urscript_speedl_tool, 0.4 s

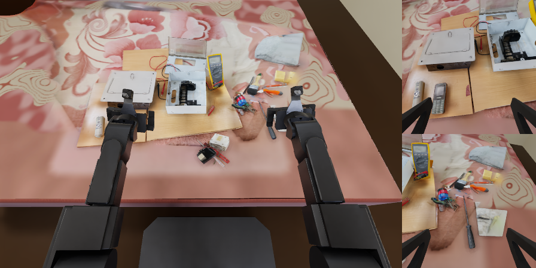R 297 509 393, 9 52 85, 99 -16 -1, 99. L -234 520 387, -8 55 83, 99 16 0, 99. Base. Camera 751, 0 87 50, 100 0 0

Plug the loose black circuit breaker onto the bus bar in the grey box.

speedl(in_tool([0.000, 0.000, 0.000, 0.00, 0.00, 0.00]), a=5) # right
rq_move(3) # right
speedl(in_tool([0.000, 0.000, 0.000, 0.00, 0.00, 0.00]), a=5) # left
rq_move(2) # left
set_base([0.050, 0.000, 0.003])
